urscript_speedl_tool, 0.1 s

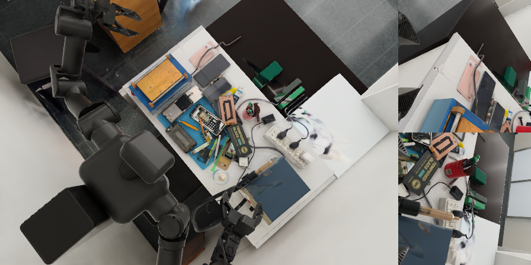R 180 951 -102, 42 60 68, 84 2 -54, 103. L -273 1052 613, 78 62 -1, -16 19 -97, 56. Camera 1224, 0 99 13, 100 0 0

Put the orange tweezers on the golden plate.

speedl(in_tool([0.000, 0.000, 0.000, 0.00, 0.00, 0.00]), a=5) # right
rq_move(0) # right
speedl(in_tool([0.156, 0.087, 0.030, -0.65, -0.11, 1.19]), a=5) # left
rq_move(212) # left
